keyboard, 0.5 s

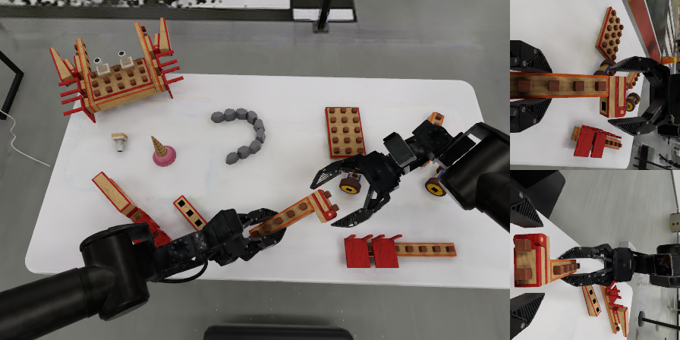R 139 611 173, -79 50 -36, -42 0 91, 83. L 48 665 149, 79 50 36, 42 0 -91, 31. Camera 740, 0 92 39, 100 0 0

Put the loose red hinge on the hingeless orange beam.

R> a2 r1 s1 x61 L> r1 x31
